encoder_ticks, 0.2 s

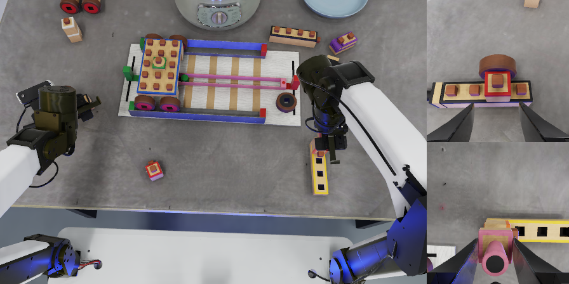R joints 16 92 73 -72 16 109, 281 -264 99, 2 -26 -97, -100 0 -2, 30. L joints -8 74 38 -13 -27 -27, 335 332 90, 62 35 -70, 49 -87 0, 40. Camera -2 -28 795, 35 2 -94, 3 -100 -1
2235,3096,2877,1231,2226,3288,30,1956,2890,2486,1901,1743,1743,40

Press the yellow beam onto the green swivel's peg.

2237,3097,2871,1231,2233,3297,0,1956,2890,2486,1901,1743,1743,40
